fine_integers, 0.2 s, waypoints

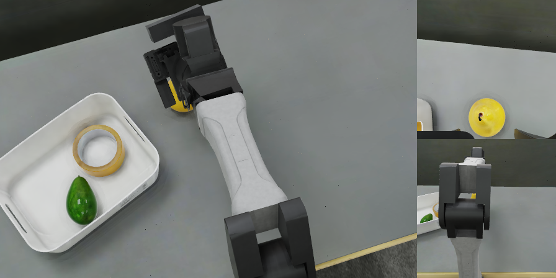R 445 -170 122, 63 -15 -76, -22 -98 1, 74. Camera 83 68 1040, 26 -21 -94, -62 -78 0
44505,-16961,12195,28535,-3109,10560,7400

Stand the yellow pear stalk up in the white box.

46090,-17088,8416,28533,-3146,10549,7400
